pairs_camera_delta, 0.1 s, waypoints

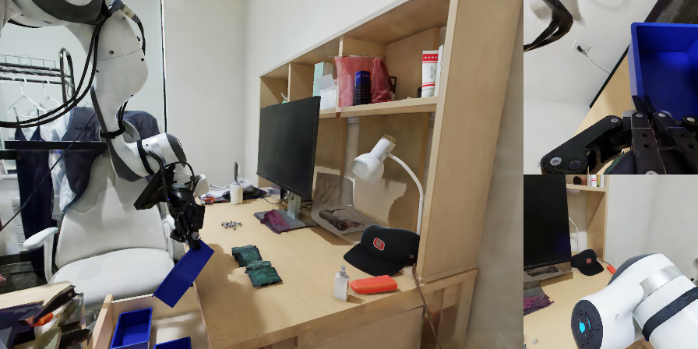R -161 171 609, 42 65 -63, -64 71 30, 4. Camera 390, 2 -99 -16

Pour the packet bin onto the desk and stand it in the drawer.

position x=-48 y=+35 z=+0 rotation rx=-4.1 ry=-15.7 rz=+21.1 grip=-4
